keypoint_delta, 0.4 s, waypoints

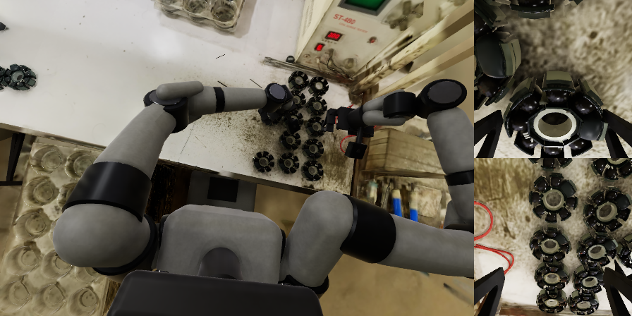R 374 567 180, 0 100 0, -99 0 13, 89. L 205 716 280, 0 100 -1, -86 0 -51, 89. Base. Camera 742, 8 99 14, 100 -8 0

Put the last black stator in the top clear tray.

R500500500504500500495500501 L499502499496501500504501503 B500500500
